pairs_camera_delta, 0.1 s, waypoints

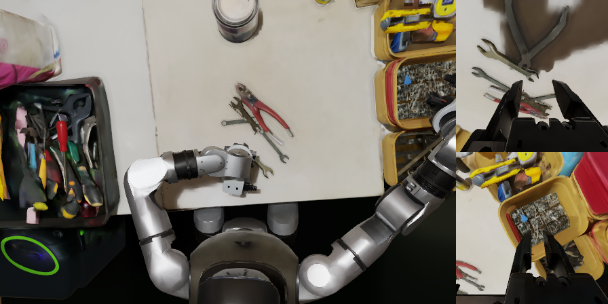R 440 -115 667, 23 -56 79, 93 36 -2, 17. L 29 5 832, 7 -13 99, -98 -18 4, 47. Camera 874, -6 9 -99

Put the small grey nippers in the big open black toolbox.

R: position x=+0 y=+0 z=+0 rotation rx=+0.2 ry=+0.6 rz=-0.3 grip=+1 | L: position x=+16 y=+33 z=+1 rotation rx=+0.4 ry=-2.3 rz=+17.3 grip=+1
